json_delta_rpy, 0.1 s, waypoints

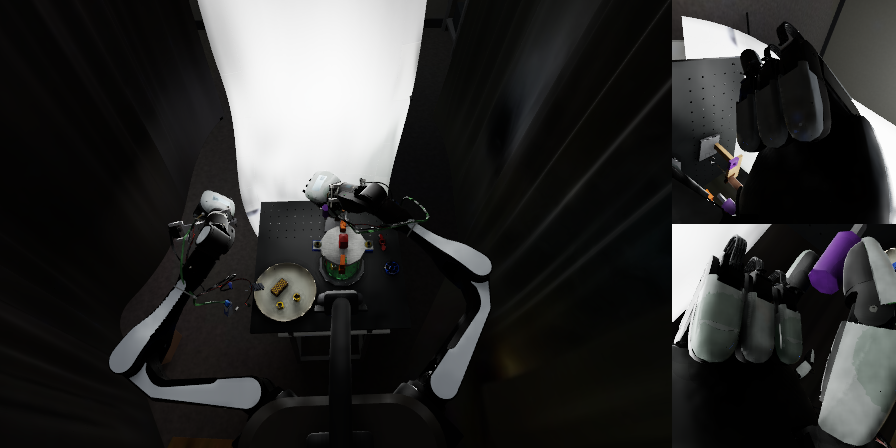R 531 27 217, -18 24 -95, -69 -72 -5, 22, tips 40 94 67, 43 50 76, 23 76 1, 39 72 -12, 53 71 -25. L 468 363 215, 0 0 -100, 100 1 0, 94, tips 28 -133 77, 31 -13 89, 15 -76 10, 31 -76 -4, 44 -76 -15. Camera -127 35 1157, 54 -3 -84, -4 -100 1

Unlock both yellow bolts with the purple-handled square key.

{"right": {"position": {"x": 29.0, "y": 3.6, "z": -9.0}, "rotation": {"roll": -0.8, "pitch": -1.6, "yaw": -18.5}, "grip": 0.01, "thumb": {"thumb_x": 0.6, "thumb_y": 0.0, "thumb_z": -0.4}, "index": {"index_x": 0.0, "index_y": -0.2, "index_z": 0.1}}, "left": {"position": {"x": -0.3, "y": 0.5, "z": -0.3}, "rotation": {"roll": 0.3, "pitch": 0.1, "yaw": 0.1}}}
